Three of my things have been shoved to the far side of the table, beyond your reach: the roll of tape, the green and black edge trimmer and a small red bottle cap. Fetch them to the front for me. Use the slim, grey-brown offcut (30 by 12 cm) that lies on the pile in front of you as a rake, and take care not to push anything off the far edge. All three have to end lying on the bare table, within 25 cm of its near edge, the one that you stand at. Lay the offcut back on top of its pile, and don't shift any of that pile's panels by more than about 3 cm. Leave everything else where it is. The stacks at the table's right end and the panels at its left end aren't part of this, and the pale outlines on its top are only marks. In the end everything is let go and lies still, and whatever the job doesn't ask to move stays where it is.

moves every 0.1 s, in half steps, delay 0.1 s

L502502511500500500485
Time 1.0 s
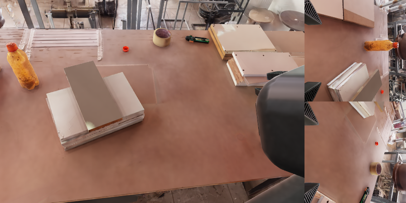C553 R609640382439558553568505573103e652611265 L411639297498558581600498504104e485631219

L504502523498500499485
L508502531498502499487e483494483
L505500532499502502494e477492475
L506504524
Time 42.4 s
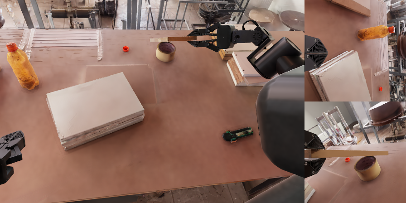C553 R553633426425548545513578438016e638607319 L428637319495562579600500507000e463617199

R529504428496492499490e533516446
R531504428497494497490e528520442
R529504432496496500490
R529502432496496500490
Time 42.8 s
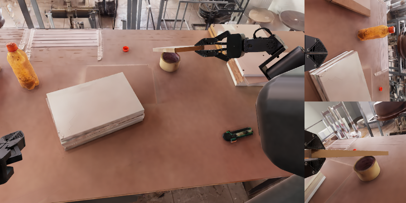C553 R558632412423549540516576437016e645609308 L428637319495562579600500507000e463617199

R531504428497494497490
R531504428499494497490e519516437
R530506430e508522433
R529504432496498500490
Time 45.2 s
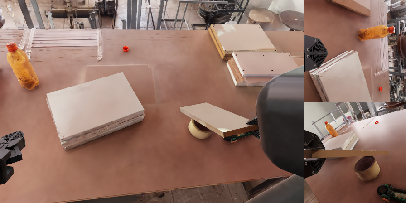C553 R585631328423550540517575437016e644588223 L428637319495562579600500507000e463617199

R513508418496504499490
R513510424496506499490
R512504451500506500490e486428469
R507500469502504501490e505436487
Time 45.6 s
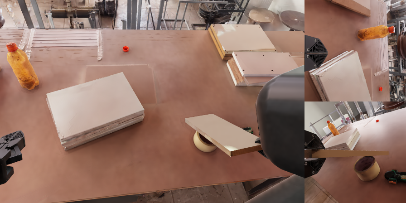C553 R588631316425550543515576437016e640575214 L428637319495562579600500507000e463617199

R493496495506500502490
R485490524511500504490
R471488549512498507490e545514534
R460492558509496505490e567510550
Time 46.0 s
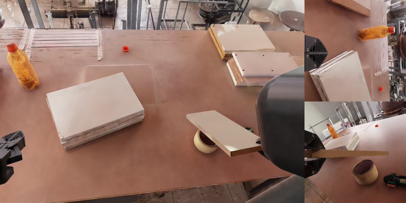C553 R586630320425546547513581442016e643573215 L428637319495562579600500507000e463617199

R450496550506492502490
R449496551508494503490
R451494557507494505490e547538562
R451492557507494505490e551534570
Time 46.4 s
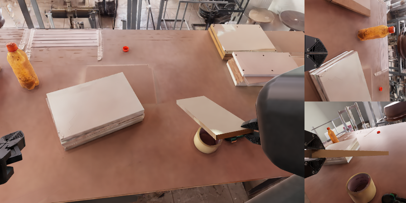C553 R577630332423543546514583446016e652580226 L428637319495562579600500507000e463617199

R451494552508494503490
R450496554507494505490
R452496555505494504490
R455496558506494502490
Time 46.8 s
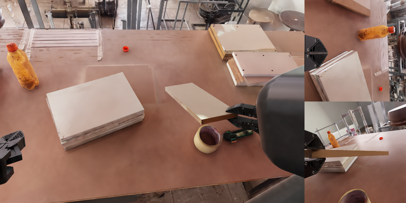C553 R568630343420540545515585450016e659590240 L428637319495562579600500507000e463617199

R455496558506496502490
R455498558506496502490
R455498558503494503490
R456498561503494503490
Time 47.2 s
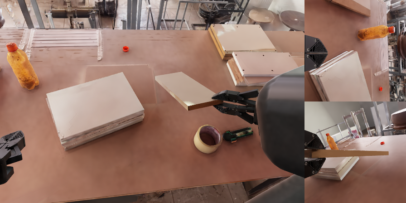C553 R559630355419538544515587453016e660599256 L428637319495562579600500507000e463617199

R458498561504496501490
R459498559502496501490
R458498561502494501490
R458498561
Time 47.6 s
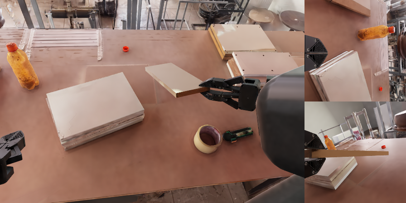C553 R551630368417537542516588455016e658606273 L428637319495562579600500507000e463617199

R459498564502496501490
R458498561
R462498563500496500490
R460498562498496499490
